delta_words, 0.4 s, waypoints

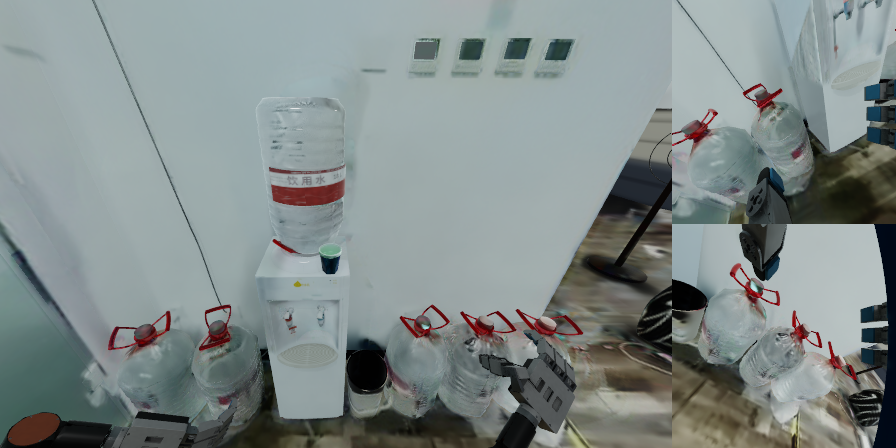R 507 673 445, -12 71 69, -99 -5 -12, 140, tips -101 -34 149, -162 -198 129, -134 -218 125, -105 -236 123. L -443 780 340, -29 38 88, 95 6 29, 145, tips -104 36 147, -157 205 127, -127 222 126, -95 235 127. Base. Head 0 26. Camera 1313, 0 44 90, 100 0 0

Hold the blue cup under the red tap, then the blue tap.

R open 1t500501500m500499500r500500500 B520501501
